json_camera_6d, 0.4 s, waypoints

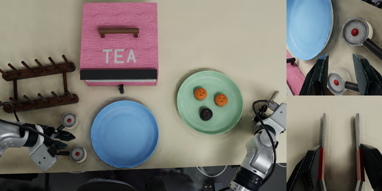R 382 48 940, 52 -45 72, 77 62 -16, 50. L -202 123 865, 61 21 76, -68 63 37, 30. Camera 930, 0 -27 -96
{"right": {"position": [0.382, 0.048, 0.940], "rotation": [0.377, -0.639, -0.670, 0.768, 0.620, -0.159], "gripper": 0.050}, "left": {"position": [-0.202, 0.123, 0.865], "rotation": [0.403, 0.747, -0.529, -0.683, 0.631, 0.369], "gripper": 0.030}}

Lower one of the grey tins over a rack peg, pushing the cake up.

{"right": {"position": [0.381, 0.046, 0.941], "rotation": [0.373, -0.642, -0.669, 0.774, 0.613, -0.157], "gripper": 0.047}, "left": {"position": [-0.236, 0.139, 0.860], "rotation": [0.602, 0.247, -0.759, -0.327, 0.944, 0.047], "gripper": 0.030}}
